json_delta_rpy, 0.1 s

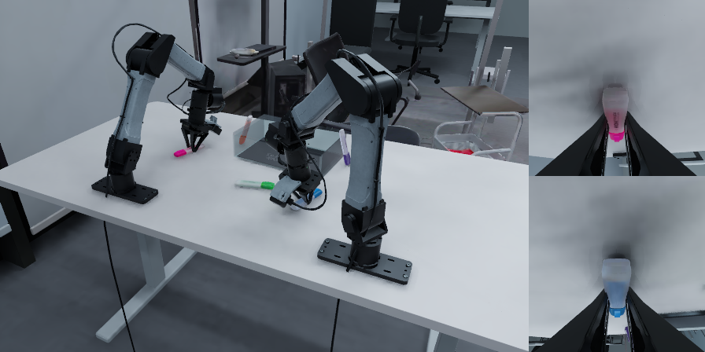R 174 -140 14, 27 -8 -96, 27 96 0, 24. L 317 333 14, -27 9 -96, -31 -95 0, 24. Camera -723 -464 616, 78 39 -49, 44 -90 -1

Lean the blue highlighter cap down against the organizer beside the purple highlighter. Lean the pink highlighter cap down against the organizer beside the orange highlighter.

{"right": {"position": {"x": 15.4, "y": -12.4, "z": 9.5}, "rotation": {"roll": 3.3, "pitch": 3.2, "yaw": -4.9}, "grip": 0.12}, "left": {"position": {"x": 2.8, "y": -6.5, "z": 7.8}, "rotation": {"roll": -4.4, "pitch": -1.5, "yaw": -4.2}, "grip": 0.11}}
